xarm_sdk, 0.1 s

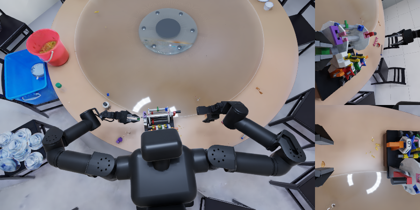R 258 -312 221, 1 26 -97, 100 0 1, 43. L 295 136 198, -11 -90 -43, -96 21 -19, 14. Camera 10 4 1258, 33 -1 -94, -9 -100 -2
right.set_servo_cartesian([258.2, -311.8, 220.7, 179.6, -14.9, 89.8])
right.set_gripper_position(340)
left.set_servo_cartesian([294.9, 136.2, 197.6, -156.1, -62.2, -123.7])
left.set_gripper_position(108)

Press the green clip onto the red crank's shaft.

right.set_servo_cartesian([258.4, -312.0, 221.0, 179.6, -14.9, 89.9])
right.set_gripper_position(349)
left.set_servo_cartesian([300.7, 131.5, 197.7, -161.1, -66.5, -115.9])
left.set_gripper_position(0)
